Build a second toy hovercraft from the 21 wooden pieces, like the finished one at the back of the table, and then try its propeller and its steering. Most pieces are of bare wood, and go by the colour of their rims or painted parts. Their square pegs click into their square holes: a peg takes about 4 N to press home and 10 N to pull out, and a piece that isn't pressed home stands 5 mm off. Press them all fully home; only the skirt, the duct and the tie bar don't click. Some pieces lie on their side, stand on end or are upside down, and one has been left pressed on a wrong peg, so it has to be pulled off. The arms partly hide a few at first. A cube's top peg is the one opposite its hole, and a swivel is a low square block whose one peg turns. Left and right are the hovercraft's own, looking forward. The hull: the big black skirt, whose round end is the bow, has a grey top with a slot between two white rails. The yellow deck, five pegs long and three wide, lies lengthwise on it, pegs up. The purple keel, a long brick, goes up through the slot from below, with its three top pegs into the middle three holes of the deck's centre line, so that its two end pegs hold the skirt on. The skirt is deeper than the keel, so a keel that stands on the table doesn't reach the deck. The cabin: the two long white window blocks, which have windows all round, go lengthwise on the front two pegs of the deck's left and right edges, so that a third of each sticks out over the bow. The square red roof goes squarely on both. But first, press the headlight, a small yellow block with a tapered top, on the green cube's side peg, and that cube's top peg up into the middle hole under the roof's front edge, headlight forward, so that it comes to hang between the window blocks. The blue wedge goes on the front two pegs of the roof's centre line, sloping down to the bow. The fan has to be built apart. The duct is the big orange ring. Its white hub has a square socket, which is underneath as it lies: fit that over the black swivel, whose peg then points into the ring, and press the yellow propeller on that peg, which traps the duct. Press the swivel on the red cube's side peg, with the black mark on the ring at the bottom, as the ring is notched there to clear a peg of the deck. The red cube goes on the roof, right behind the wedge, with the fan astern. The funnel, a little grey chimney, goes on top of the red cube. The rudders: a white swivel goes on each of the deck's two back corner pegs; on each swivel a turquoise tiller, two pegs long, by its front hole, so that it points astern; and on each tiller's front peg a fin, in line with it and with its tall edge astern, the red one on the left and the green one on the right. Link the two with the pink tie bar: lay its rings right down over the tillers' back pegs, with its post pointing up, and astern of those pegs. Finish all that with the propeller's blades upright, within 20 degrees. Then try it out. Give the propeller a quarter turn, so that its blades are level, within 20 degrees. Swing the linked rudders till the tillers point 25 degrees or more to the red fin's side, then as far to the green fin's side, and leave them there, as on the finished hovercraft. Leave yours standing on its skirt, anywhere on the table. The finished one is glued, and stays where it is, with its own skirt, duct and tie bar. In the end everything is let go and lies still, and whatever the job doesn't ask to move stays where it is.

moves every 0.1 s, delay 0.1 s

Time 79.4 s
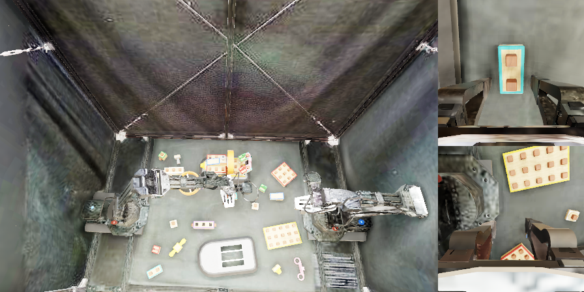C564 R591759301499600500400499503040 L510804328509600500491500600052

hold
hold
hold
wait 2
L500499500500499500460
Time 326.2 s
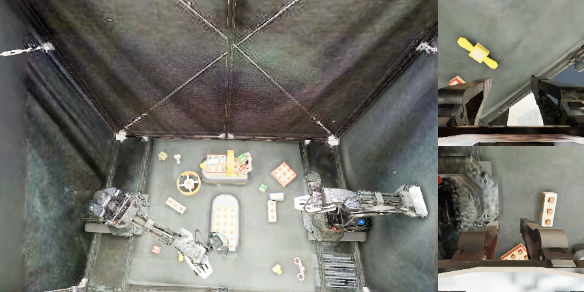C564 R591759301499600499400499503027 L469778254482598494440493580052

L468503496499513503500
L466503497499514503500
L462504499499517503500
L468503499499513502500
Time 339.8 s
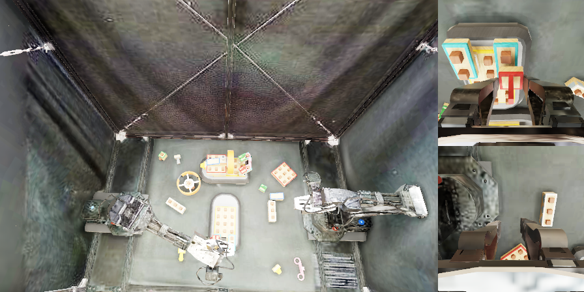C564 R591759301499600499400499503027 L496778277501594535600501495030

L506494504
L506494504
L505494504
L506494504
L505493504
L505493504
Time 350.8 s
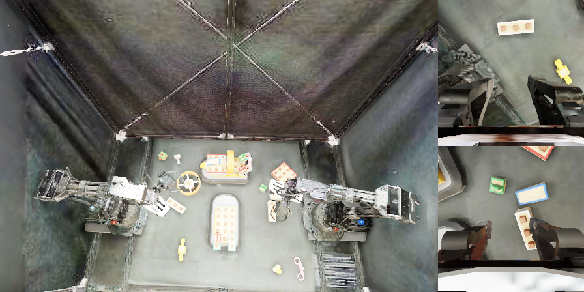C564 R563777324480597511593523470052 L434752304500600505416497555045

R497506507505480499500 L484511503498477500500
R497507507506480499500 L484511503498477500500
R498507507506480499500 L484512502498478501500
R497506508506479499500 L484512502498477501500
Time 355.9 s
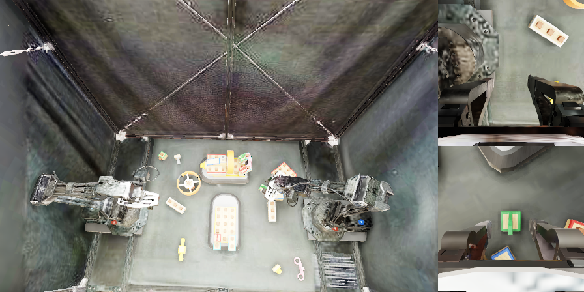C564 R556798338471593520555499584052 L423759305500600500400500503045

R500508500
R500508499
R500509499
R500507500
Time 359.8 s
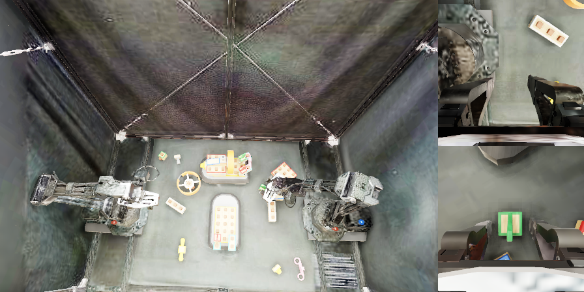C564 R556805338472594519555500583052 L423759305500600500400500503045

hold
R500499501500500500460
R498499501500500500460
R499499501500500500461
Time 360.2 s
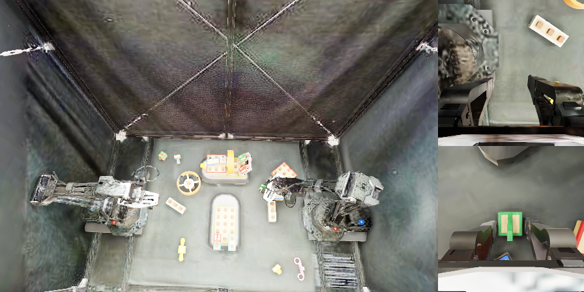C564 R556805338472594519555500583030 L423759305500600500400500503045

R499499501500500500470
R499500501500500500470
R499500500500500500470
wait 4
R496483499499502500490
R491467497498503499490
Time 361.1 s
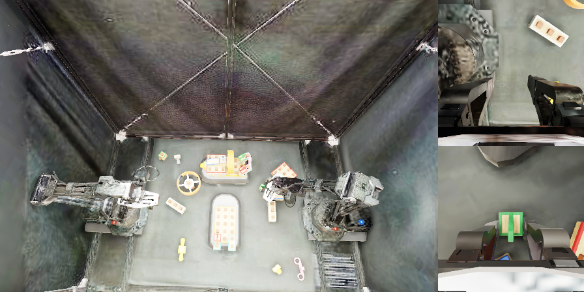C564 R555803338472594519556500583030 L423759305500600500400500503045

R479468490496507498490
R469478482494509498490
R463486479493510497490
R474492484495506497490
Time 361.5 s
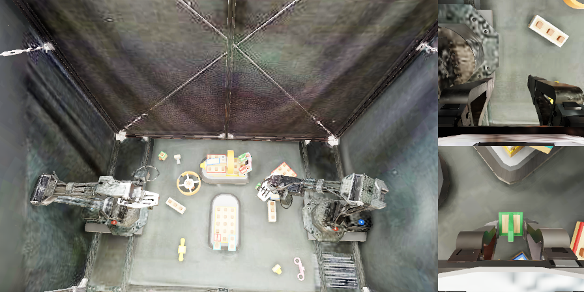C564 R546794334476596517565503576030 L423759305500600500400500503045

R475492483497507497490
R473492480497510496490
R467489474497512496490
R476493480498507497490
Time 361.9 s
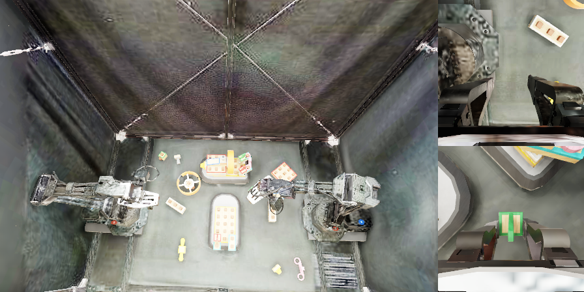C564 R537791328482597515575504566030 L423759305500600500400500503045

R478492479499507497490
R476490477499511497490
R471488470499512497490
R480491477500507498490
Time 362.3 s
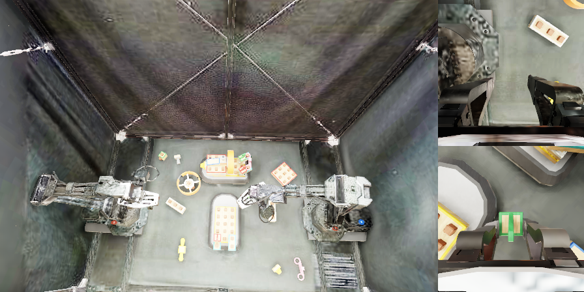C564 R529788321487598516583502555030 L423759305500600500400500503045

R482490476501508498490
R480488473502511498490
R477487466502513498490
R478486462502513499490
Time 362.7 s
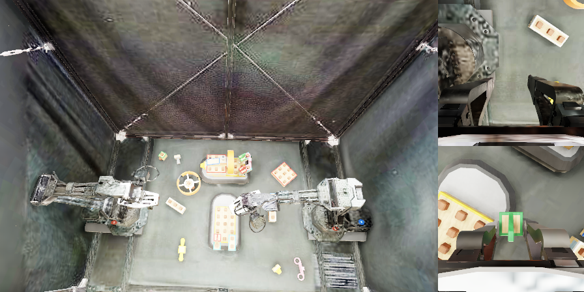C564 R523784312492598519590499543030 L423759305500600500400500503045

R480485462503513499490
R482486463503512499490
R484485461504513500490
R485484460505514501490
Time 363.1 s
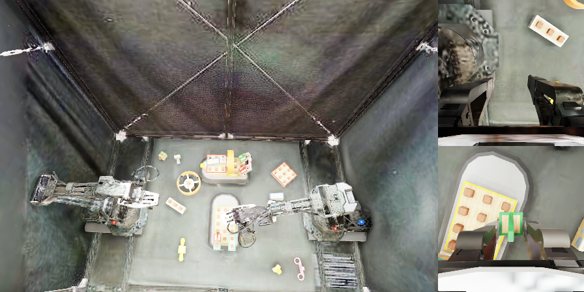C564 R517780300497597523597497526030 L423759305500600500400500503045

R487484461505512502490
R490484462505511502490
R493486466504511502490
R495487469504510503490
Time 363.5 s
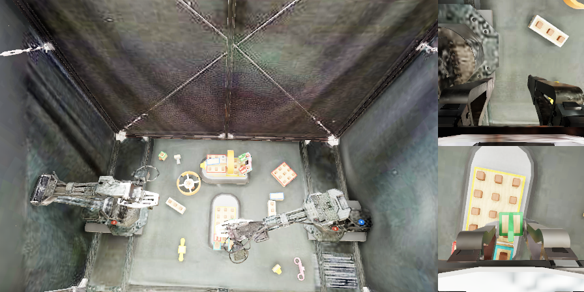C564 R514776288500596529600497509030 L423759305500600500400500503045

R495489473503508503490
R496491481502504502490
R498497485501503502490
R499501488501502502490
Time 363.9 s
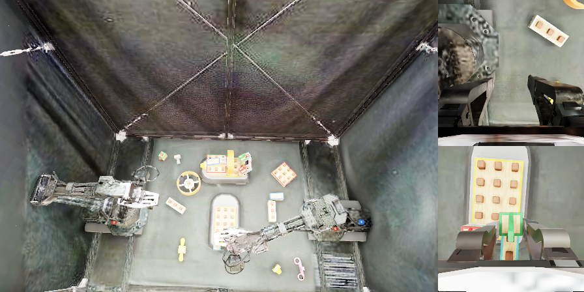C564 R513775282501595533600499501030 L423759305500600500400500503045

R498502488501502502490
R498503488501502502490
R498502488
R499502488500501502490
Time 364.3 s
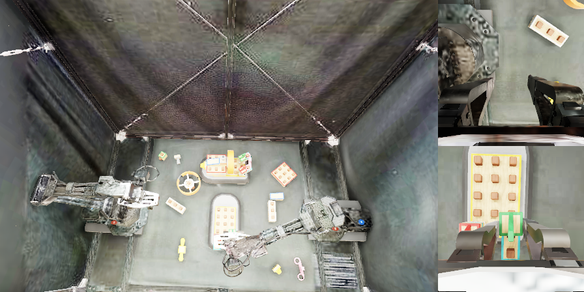C564 R513777280501594534600499497030 L423759305500600500400500503045

R499501490
R499499491
R499497492
R499496492
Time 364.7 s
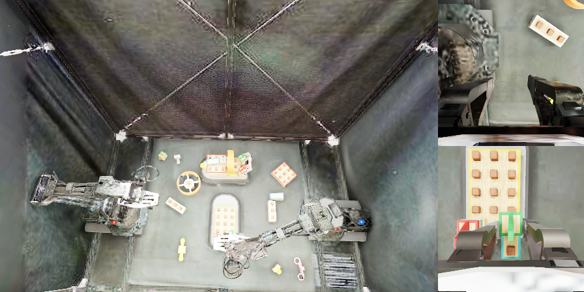C564 R513778279501594534600500497030 L423759305500600500400500503045

R500496492
R499496493
R499496494
R499495494
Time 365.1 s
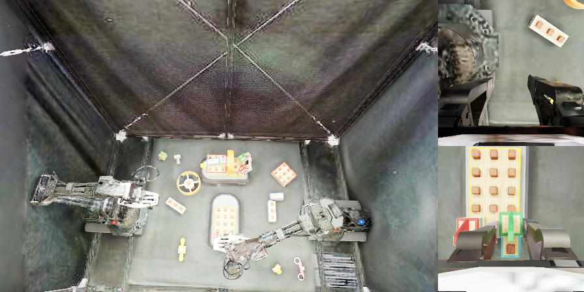C564 R513778278501594534600500497030 L423759305500600500400500503045

R499495494
R500496495
R500497497
R500497499
R500497500
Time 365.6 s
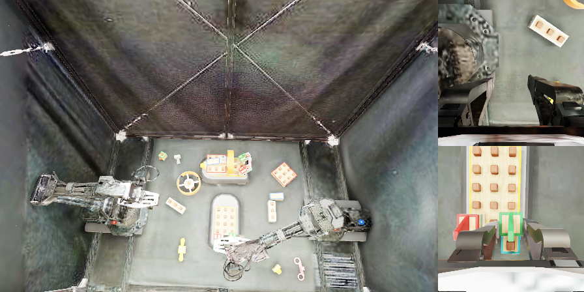C564 R513778277500594534600501497030 L423759305500600500400500503045

R500497500
R500497499
R500497500
hold
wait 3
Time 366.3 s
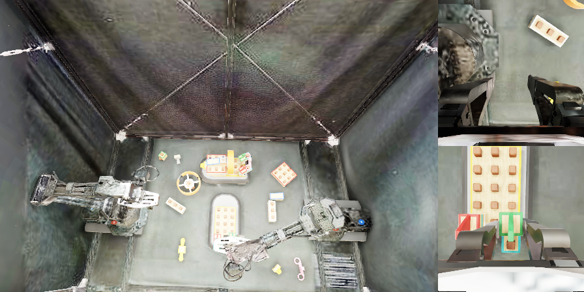C564 R513777277500594534600501497030 L423759305500600500400500503045

hold
R500501498
R499503498
R500503498500501500490
R499504498
R499503499
R499503499
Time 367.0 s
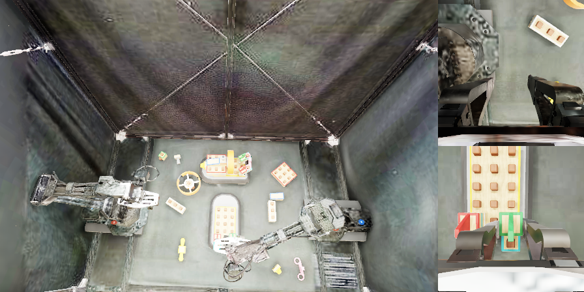C564 R513777276500594534600502496030 L423759305500600500400500503045

R499503500
R499503500
R499503500
R499503500
R499503500
R500502500
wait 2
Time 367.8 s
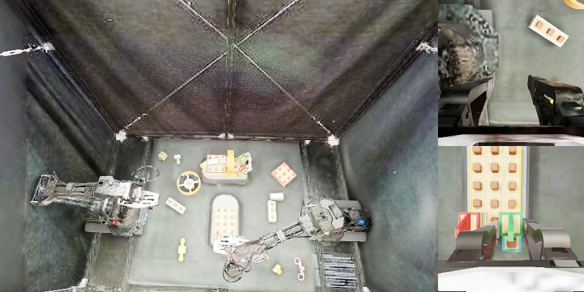C564 R513778276500594534600501496030 L423759305500600500400500503045

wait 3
R500502500
R501503501
R501505501500500499490
R502506501
R502507501500500498490
R502507501501500498490
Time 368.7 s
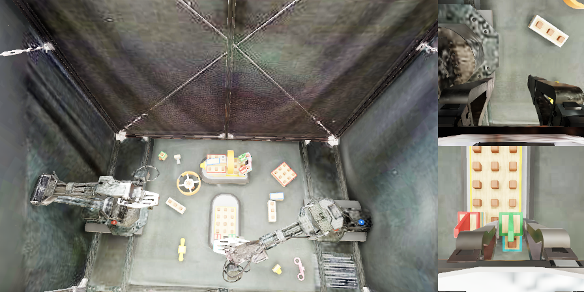C564 R513779276500594533600501496030 L423759305500600500400500503045

R502506502
R502503502
R502502501
R501502501
R501502501
R501502501
R501502501
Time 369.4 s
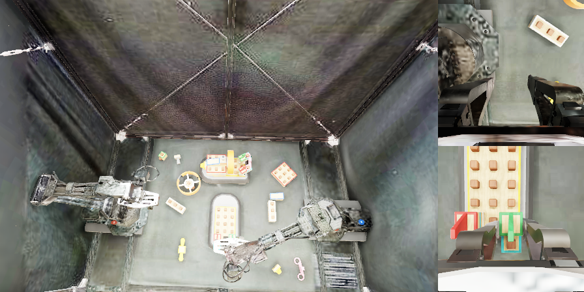C564 R513780276501594534600500496030 L423759305500600500400500503045

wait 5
R501502500
R500504500
R500506500
R501509500
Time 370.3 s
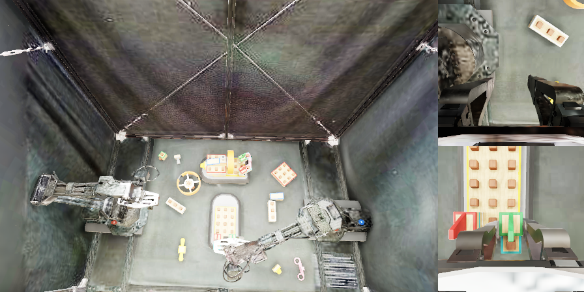C564 R513781276501594534600500496030 L423759305500600500400500503045

R501510500500500499490
R502511499
R503512500500501497490
R504513499500501497490
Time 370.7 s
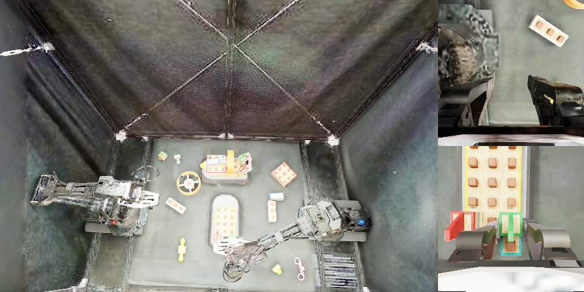C564 R513782276501594534600500497030 L423759305500600500400500503045

R504513499499501497490
R503512499499501497490
R501505500500501499490
R499499501500501500490
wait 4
R500500500500500500516
R499499500499500500516
R500499500499501500514
R499498501
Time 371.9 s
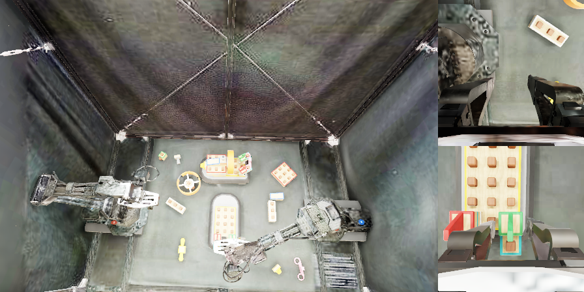C564 R513783276502594534600499496045 L423759305500600500400500503045

R499498501
R499497501
R498497501
R499497501
R498497501
R499498500
R499498500
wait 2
R499480497500500501491
R499461494500500500491
R506447485500494501494
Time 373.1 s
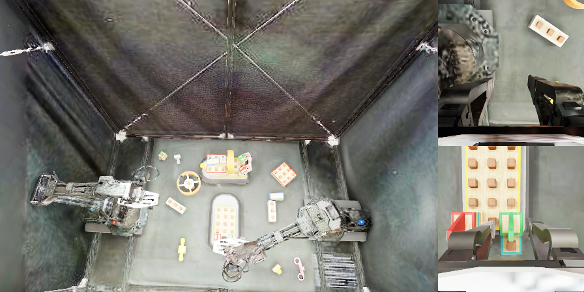C564 R513778276503594534600499495037 L423759305500600500400500503045

R513444477500489501500
R521458467499483501500
R525472464499480500500
R523486471499483500500
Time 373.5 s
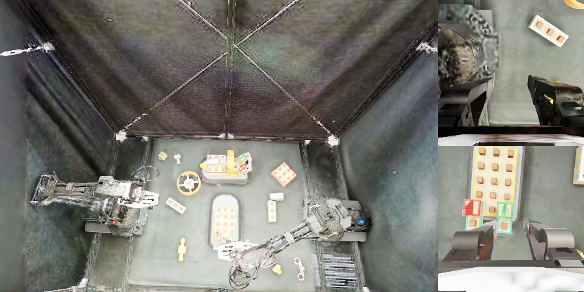C564 R518762268496594533600500510036 L423759305500600500400500503045

R526493474500483499500
R529495473500482499500
R525497477500484499500
R528497476500483499500
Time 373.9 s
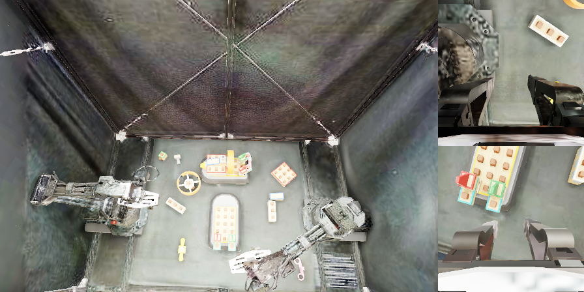C564 R527759260490595531596501528036 L423759305500600500400500503045

R532498476501481499500
R526498481501484500500
R529500481501483500500
R533501481501481499500
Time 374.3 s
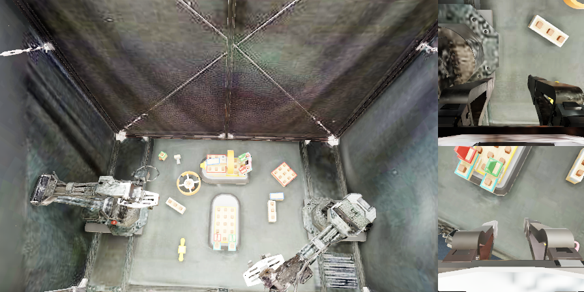C564 R535757254485595529590501544036 L423759305500600500400500503045

R527501485501484499500
R530502484501483499500
R534503485501480499500
R527503488501484499500
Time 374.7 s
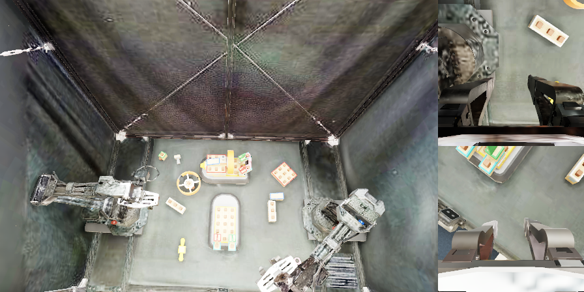C564 R545756249479595525579501561036 L423759305500600500400500503045

R530504487501483499500
R534506489502481499500
R541507488502477499500
R543508489502475499500
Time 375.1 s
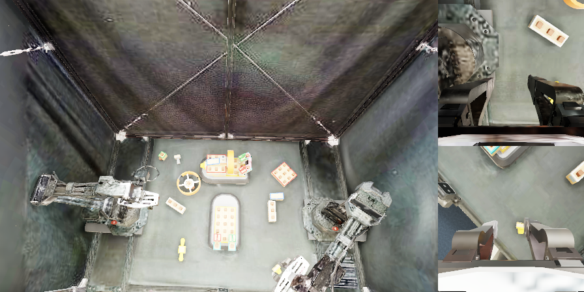C564 R556756245474595520565502576036 L423759305500600500400500503045

R542509492502475499500
R541510495502475499500
R541513497502476499500
R540514499503476500500
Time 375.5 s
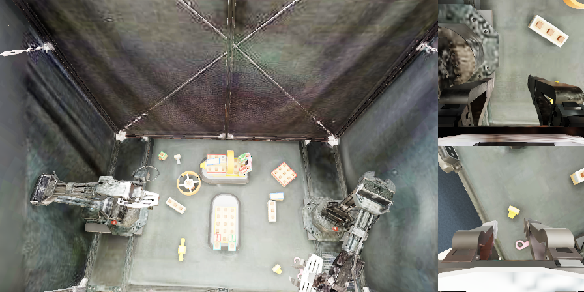C564 R570756243469594511541503591036 L423759305500600500400500503045

R539515501503476500500
R538516502503475500500
R537521505503476500500
R535525506503476500500
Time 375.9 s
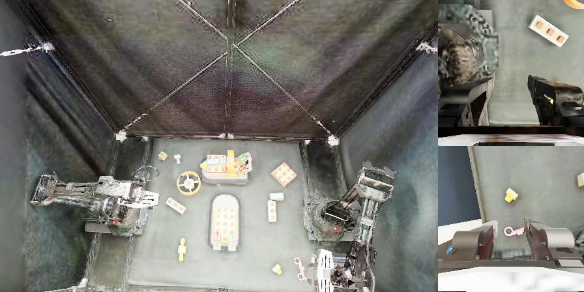C564 R583759244466594502514503599036 L423759305500600500400500503045

R527535504504480500500
R518544503504485501500
R514548502504488501500
R510549503504492500500
